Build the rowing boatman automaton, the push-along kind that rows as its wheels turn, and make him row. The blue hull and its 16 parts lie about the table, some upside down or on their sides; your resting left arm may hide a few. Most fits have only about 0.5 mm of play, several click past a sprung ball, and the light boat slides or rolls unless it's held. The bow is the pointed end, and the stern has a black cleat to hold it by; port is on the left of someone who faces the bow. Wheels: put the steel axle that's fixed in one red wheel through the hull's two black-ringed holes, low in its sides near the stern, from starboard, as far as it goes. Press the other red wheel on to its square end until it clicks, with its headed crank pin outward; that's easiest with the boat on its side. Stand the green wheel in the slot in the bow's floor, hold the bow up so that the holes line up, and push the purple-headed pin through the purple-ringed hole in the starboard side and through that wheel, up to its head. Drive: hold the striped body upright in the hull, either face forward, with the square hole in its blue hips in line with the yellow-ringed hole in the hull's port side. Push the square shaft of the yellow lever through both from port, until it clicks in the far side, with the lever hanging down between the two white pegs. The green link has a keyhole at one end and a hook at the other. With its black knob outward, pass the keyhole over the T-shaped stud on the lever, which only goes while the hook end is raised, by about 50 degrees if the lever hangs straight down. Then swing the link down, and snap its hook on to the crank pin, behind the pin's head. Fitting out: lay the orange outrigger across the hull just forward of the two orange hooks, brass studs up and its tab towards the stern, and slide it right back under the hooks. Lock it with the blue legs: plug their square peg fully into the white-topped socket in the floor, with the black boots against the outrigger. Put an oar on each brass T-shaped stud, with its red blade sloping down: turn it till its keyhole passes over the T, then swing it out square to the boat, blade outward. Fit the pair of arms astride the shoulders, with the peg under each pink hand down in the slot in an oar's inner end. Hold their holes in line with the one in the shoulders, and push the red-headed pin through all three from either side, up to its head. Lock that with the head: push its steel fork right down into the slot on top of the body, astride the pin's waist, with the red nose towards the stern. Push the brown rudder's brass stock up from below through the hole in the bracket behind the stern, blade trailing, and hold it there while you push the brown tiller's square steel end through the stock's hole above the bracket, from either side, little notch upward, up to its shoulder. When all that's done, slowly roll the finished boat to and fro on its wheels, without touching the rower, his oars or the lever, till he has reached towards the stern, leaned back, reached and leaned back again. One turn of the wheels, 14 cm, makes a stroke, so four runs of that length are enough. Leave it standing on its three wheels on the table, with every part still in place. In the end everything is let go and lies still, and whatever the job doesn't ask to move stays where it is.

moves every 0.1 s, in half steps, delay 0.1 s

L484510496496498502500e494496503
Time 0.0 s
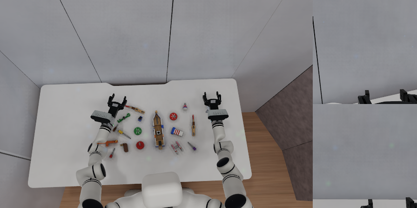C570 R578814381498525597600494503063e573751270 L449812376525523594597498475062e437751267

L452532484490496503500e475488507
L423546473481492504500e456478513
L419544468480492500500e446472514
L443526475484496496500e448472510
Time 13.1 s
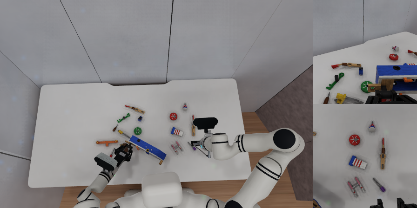C570 R550788305495598519600503508030e595673284 L466809305542552574588498452024e407739203

R485500494500500502500 L500510504
R469502490498500504500 L502504502
R432504478493498505500
R405504470489500507500
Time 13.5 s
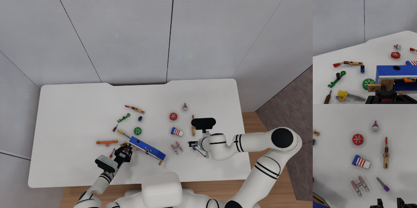C570 R546788304494598518600505507030e592674286 L465812305541551576588500453024e410741202

R383506464487498509500
R382508462485500506500
R380508459485500506500
R380508459485500506500
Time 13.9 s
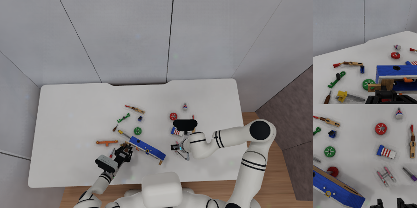C570 R523788298488599510599511504030e578678293 L465811305541551576588500452024e410741202

R386510460485500506500
R392510461487500507500
R425508469491498505500
R452506476494498501500
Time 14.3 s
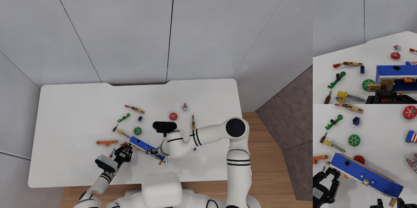C570 R500789291483599501599517502030e563684297 L465811305541550576588500452024e410741202

R481504490
R493502493
hold
hold
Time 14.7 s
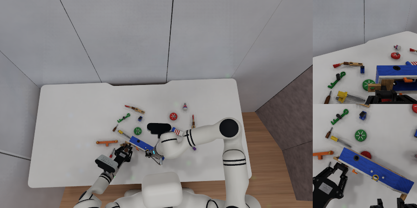C570 R496790289483598499598517502030e559686297 L465811305541550576588500452024e410741202

hold
L500502502
L502502502500498498490
L502504502
L502506500
L500508500
L500506500
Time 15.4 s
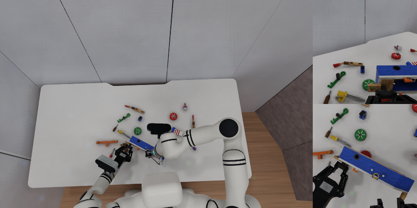C570 R496790289483599499598517502030e558686297 L465812305541550576588499453024e411742202

L500510500
L500514502
L500514502
L502508500
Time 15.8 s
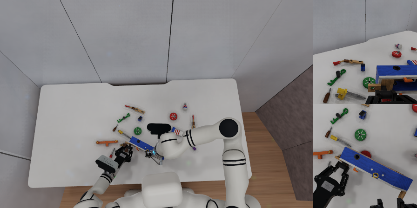C570 R496790289483599499598517502030e558686297 L465814305541550576588499453024e412743202

L500506500
L500508500
L500508500
L502510502
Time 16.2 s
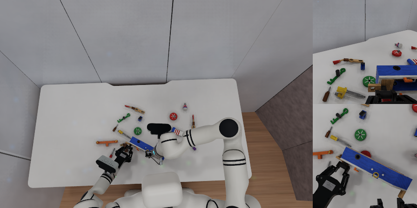C570 R496790289483599499598517502030e558686297 L465816305541550576588499453024e412744202

L500512502
L500512500
L500514500
L502514502
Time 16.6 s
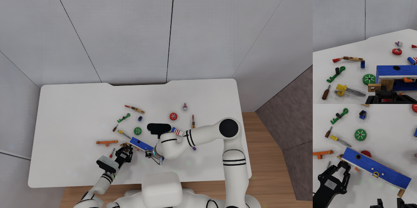C570 R496790289483599499598517502030e558686297 L465818305541550576588499453024e413745203

L502512502
L500512500
L500514500
L500514502
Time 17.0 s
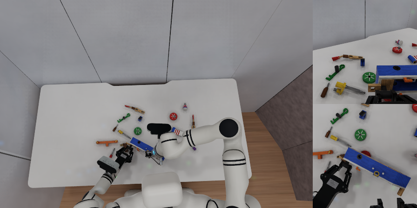C570 R496790289483599499598517502030e558686297 L465821305541550576588499453024e414746204

L502510502
L502506502
L502506500
L500506500
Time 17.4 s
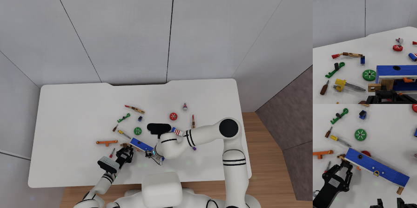C570 R496790289483599499598517502030e558686297 L465823305541550576588499453024e415747204

L500506502
L500506502
L502510502
L502514500
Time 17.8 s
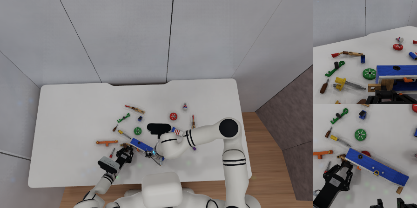C570 R496790289483599499598517502030e558686297 L465824305541550576588499453024e415748205

L500512500
L500508502
L502506502
L502506502
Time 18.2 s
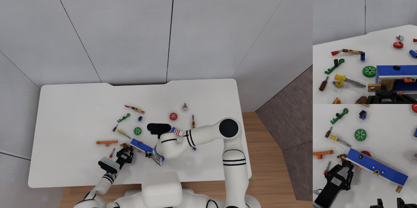C570 R496790289483599499598517502030e558686297 L465826305541550576588499453024e416749206

L500506502
L500506502
L502506500
L502504500
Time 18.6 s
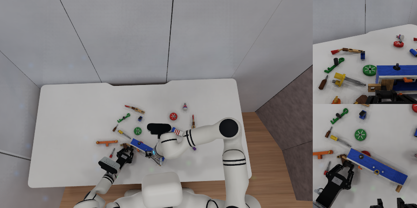C570 R496790289483599499598517502030e558686297 L465828305541550576588499453024e417749206

L500502502
hold
hold
hold
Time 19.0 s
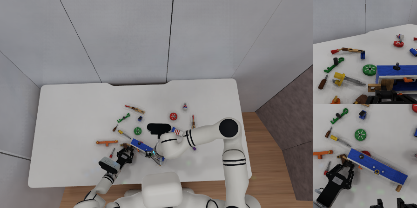C570 R496790289483599499598517502030e558686297 L465828305541550576588499453024e417749206

hold
R508510517504502498531
R514522532508504497531
R531544562517510492519
R544562586524512489500
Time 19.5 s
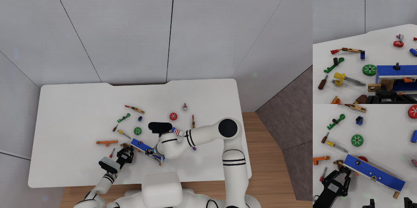C570 R499793295485599505599515500058e558687297 L465828305541550576588499453024e417750207

R551570597528512487500
R549572597529512489500
R549574595527512489500
R549576595527512489500
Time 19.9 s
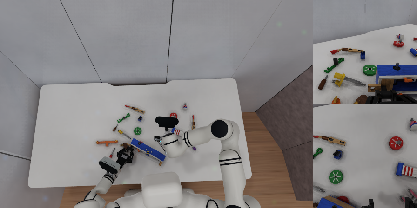C570 R510807316496596527600506493060e555695298 L465828305541550576588499453024e417750207

R549574593527512489500
R548574586527512489500
R533556560519508492500
R518540532511504495500
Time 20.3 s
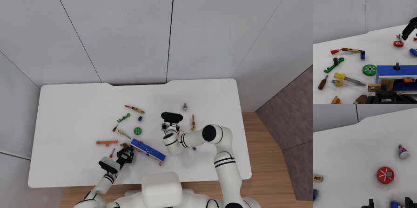C570 R522822337508588548599500484060e552709296 L465828305541550576588499453024e417750207

R506520515
R504508500
hold
hold
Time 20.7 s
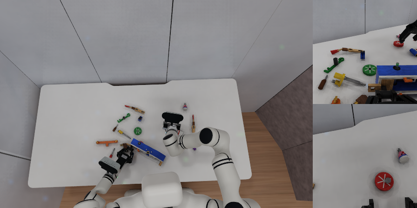C570 R523824339509586550599500483060e551713295 L465828305541550576588499453024e417750207

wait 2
R503504510
R504508521
R507518541
R510526554
R512528548
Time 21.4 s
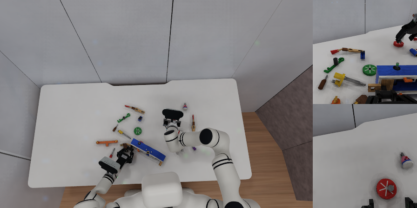C570 R523827346508586550599500484060e551716295 L465828305541550576588499453024e417750207

R508528533
R502528518
R501528510
R500522504
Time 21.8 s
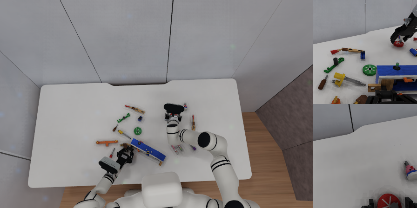C570 R525832353509586550599499484060e550722293 L465828305541550576588499453024e417750207

R500514502
R498508500
R498504498
R498502498
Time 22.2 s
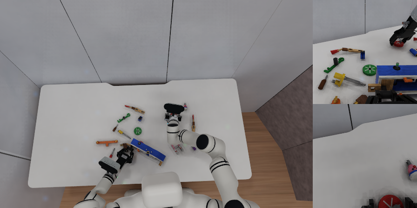C570 R525834354509586550599500483060e549725291 L465828305541550576588499453024e417750207

hold
hold
R498500498500500502467
R498500498500500502467
R502500502500500500479
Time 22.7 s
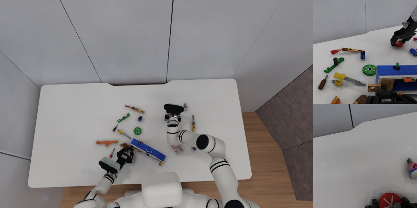C570 R525834353508587549599500483046e550725291 L465828305541550576588499453024e417750207

R502498502500500500484
R500500500500502500484
R500500498500502500484
R500500500
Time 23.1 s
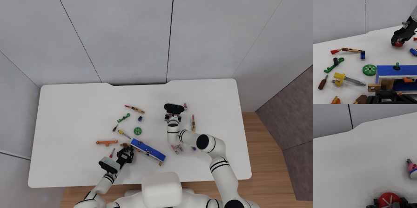C570 R525834354509587549598500482043e550725291 L465828305541550576588499453024e417750207

hold
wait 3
R500496500
R500490500
R498478500500498500490
